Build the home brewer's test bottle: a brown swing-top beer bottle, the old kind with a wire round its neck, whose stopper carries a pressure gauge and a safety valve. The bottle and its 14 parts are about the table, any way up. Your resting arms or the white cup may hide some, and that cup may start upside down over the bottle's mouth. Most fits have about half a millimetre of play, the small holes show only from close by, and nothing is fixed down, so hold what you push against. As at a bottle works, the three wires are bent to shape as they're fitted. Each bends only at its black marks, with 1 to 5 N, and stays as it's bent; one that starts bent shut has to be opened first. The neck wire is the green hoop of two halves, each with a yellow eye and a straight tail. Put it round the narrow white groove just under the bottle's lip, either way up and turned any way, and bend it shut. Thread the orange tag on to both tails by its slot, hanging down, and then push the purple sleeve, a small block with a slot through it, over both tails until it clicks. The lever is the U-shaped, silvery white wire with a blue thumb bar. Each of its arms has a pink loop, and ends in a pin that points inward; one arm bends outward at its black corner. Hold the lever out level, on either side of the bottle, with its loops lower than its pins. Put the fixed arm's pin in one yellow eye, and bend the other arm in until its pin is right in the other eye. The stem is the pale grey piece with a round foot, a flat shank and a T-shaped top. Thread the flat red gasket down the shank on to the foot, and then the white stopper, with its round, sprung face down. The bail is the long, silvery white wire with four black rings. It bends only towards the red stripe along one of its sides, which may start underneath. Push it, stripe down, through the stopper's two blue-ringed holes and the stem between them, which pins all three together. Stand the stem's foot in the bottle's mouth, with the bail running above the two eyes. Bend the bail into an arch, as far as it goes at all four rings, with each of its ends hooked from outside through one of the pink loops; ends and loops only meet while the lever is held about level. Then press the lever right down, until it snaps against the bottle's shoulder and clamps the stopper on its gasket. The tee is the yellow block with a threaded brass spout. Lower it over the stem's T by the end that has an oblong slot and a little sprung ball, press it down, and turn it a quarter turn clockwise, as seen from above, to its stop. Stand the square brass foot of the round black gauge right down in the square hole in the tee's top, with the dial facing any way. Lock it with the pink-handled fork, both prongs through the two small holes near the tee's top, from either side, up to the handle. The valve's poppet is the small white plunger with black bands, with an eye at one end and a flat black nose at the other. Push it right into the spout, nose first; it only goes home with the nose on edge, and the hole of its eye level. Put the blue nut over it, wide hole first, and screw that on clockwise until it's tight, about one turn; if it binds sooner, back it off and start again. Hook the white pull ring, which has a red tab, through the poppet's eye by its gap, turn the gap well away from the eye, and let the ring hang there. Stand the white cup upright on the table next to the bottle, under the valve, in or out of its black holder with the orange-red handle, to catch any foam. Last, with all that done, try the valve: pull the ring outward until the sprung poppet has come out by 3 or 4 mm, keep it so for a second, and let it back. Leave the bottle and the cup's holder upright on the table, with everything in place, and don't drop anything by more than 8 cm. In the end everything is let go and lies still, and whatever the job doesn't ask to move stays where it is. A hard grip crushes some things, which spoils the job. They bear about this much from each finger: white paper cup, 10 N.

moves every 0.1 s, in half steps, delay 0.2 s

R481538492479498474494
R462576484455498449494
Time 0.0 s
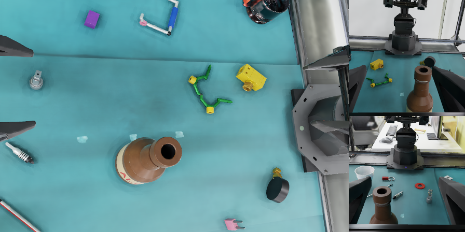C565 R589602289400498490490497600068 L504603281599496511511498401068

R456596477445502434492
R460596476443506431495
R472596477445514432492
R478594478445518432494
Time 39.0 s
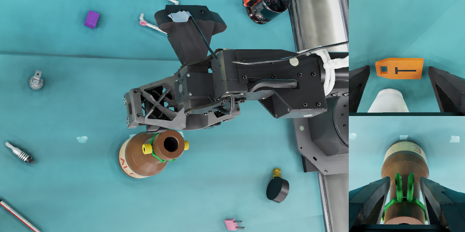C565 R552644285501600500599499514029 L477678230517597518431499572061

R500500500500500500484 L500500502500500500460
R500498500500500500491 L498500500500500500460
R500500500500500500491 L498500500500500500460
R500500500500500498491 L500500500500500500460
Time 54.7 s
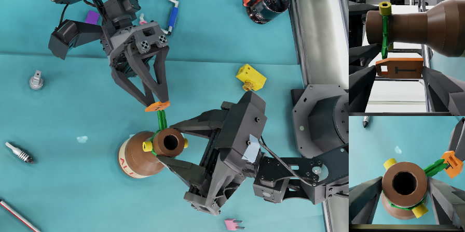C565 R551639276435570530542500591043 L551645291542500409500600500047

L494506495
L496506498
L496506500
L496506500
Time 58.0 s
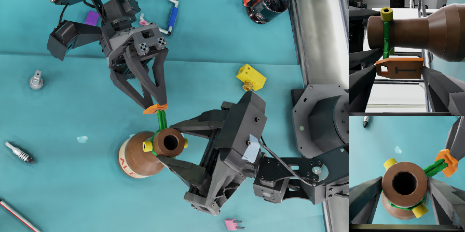C565 R551639276435570529542500591043 L550645290540500409499600500047

L501500492
L501500494
L501500494
L501500494
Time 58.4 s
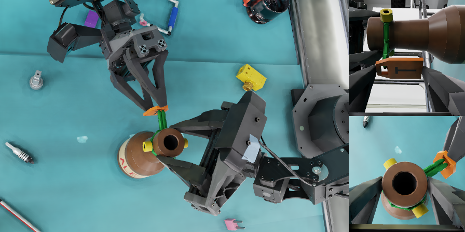C565 R551639276435570529542500591043 L550645289540500409500600499047

L501500494
L503500492498500502490
L501498494
L500498496
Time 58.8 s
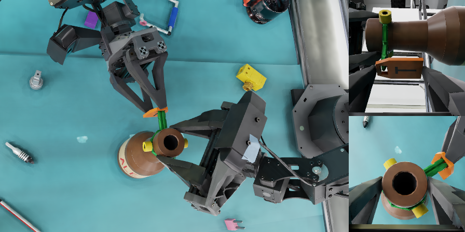C565 R551639276435570529542500591043 L550645288541499409499600499047

hold
hold
hold
hold
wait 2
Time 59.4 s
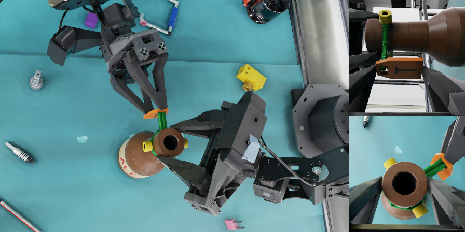C565 R551639276435570529542500591043 L550645288541499409499600499047

L501498494
L501498490
L501498488
L502498486
L502498486
L502500484
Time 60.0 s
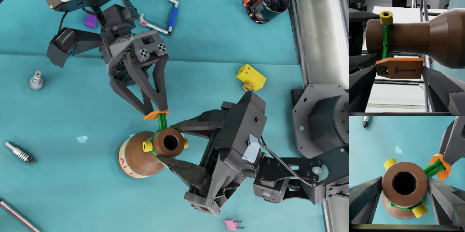C565 R551639276435570529542500591043 L551645287541499409498600498047

L504498484
L502498486
L501498488
L501498488
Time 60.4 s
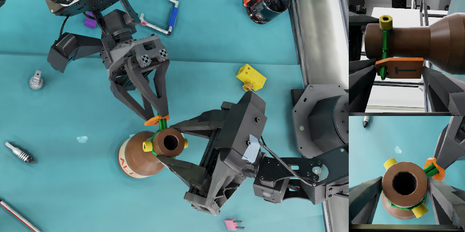C565 R551639276435570529542500591043 L551645285541499409498600498047

L501498488504502498490
L501498488
L501500488
L501498490
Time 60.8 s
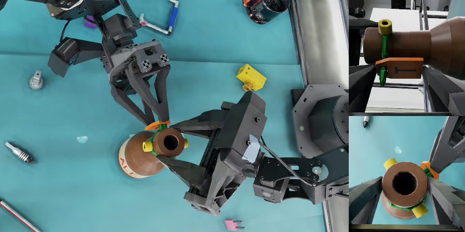C565 R551639276435570529542500591043 L551645283540499408498600498047

L501498492
L500498496
hold
hold
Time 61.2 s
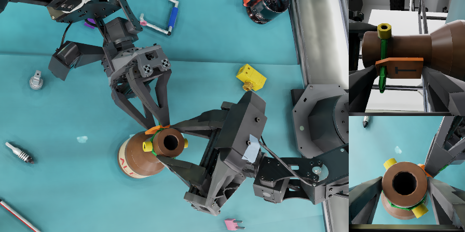C565 R551639276435570529542500591043 L551645282540500408497600499047

hold
L502498500500500498514
L500498500500500498509
L500500498500500498507
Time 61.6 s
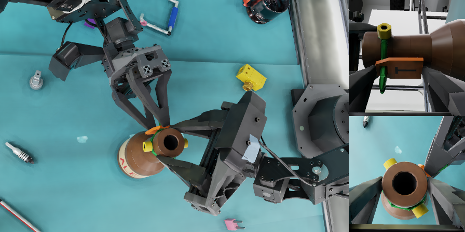C565 R551639276435570529542500591043 L551645282540500408498600499048

hold
hold
hold
hold
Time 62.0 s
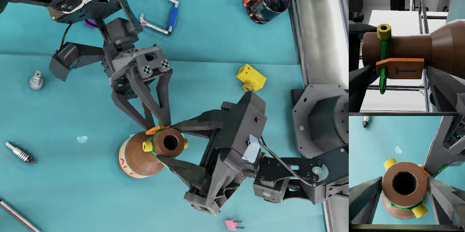C565 R551639276435570529542500591043 L551645281540500408499600499056

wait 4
L486494521
L471488541
L446460538
L426440530
L430436517505498492500
L441448510509496487500
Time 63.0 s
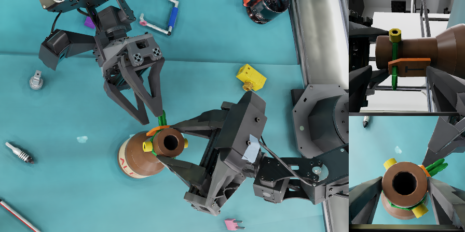C565 R551639276435570529542500591043 L544639285540500408500600500056

L455470511519494474500
L464484514528492463500
L477506524540490448500
L487520529547488439500
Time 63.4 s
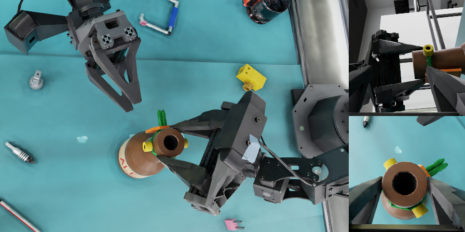C565 R551639276435570529542500591043 L536631286541502409514599509056

L496534538556488432500
L501542542562490428500
L505544545564494430495
L505544545563496436495
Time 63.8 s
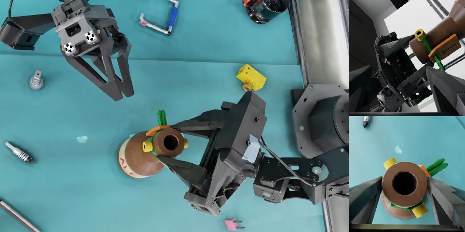C565 R551639276435570529542500591043 L534634290550512414551576540056

L503544545565500441500
L503544545565502441500
L501544546567504443500
L499544548568506445500
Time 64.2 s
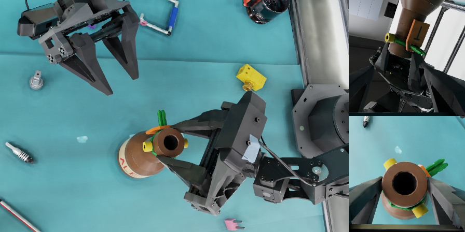C565 R551639276435570529542500591043 L536640296558523422574525562052

L497542550570510447500
L495542550572512447500
L492542551574514450495
L492540553574516452495
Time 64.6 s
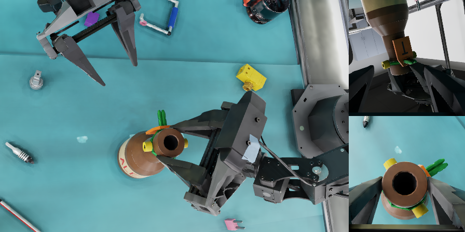C565 R551639276435570529542500591043 L536647303564534431577469556052

L490538553575520454500
L490538555577522456500
L488538555579524460500
L486536555579524462500
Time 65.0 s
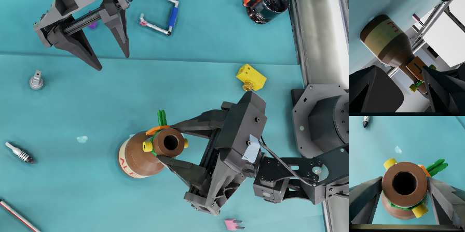C565 R551639276435570529542500591043 L535652311568543441565427520048

L484538555578528464500
L482536556580530466500
L480534558582534471500
L480534558581534473500
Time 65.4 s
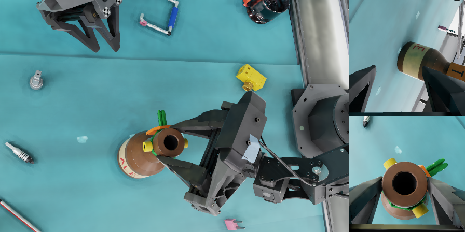C565 R551639276435570529542500591043 L533658319571553452543415469048

L478532558581538475495
L476532558581538479495
L474530558581540481500
L471530559580542485500
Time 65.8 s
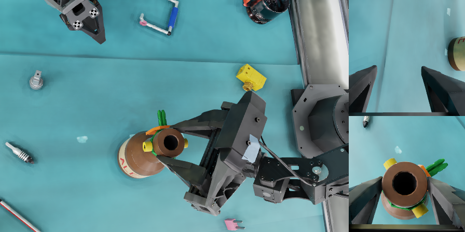C565 R551639276435570529542500591043 L531663327571561465515438423045

L470528557578544488500
L469528559577544490500
L477520542551528495500
L485512525520510498500
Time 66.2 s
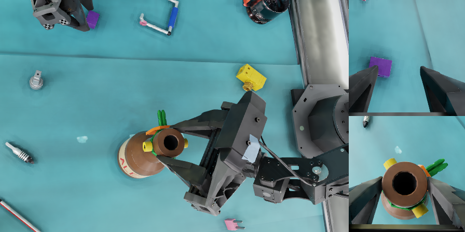C565 R551639276435570529542500591043 L527667335570568477484484403043

L493506511
L493506509
L495506508
L495506508
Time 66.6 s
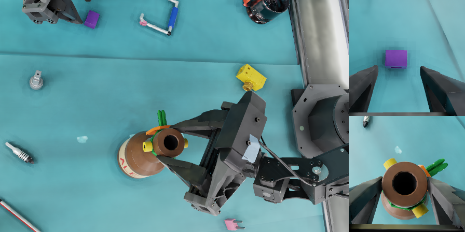C565 R551639276435570529542500591043 L525669338569570482476499403043

L495506508
L497504506
L498504502
L500504500
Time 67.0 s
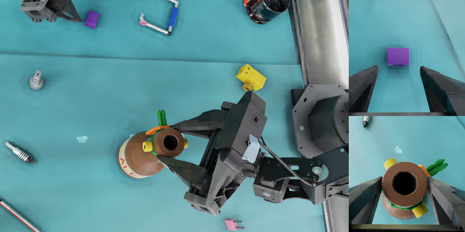C565 R551639276435570529542500591043 L524669339569570483476500403043

L500504500
L500506500
hold
hold
hold
